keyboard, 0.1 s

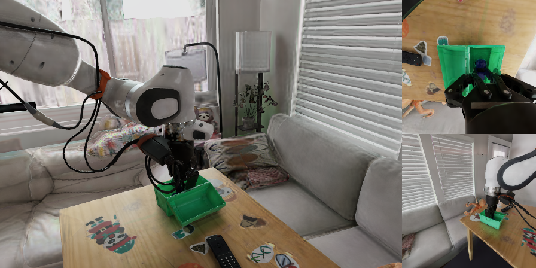R -63 430 675, 0 100 1, -57 0 82, 32. Camera 467, -1 36 93, 100 3 0

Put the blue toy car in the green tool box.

> x27
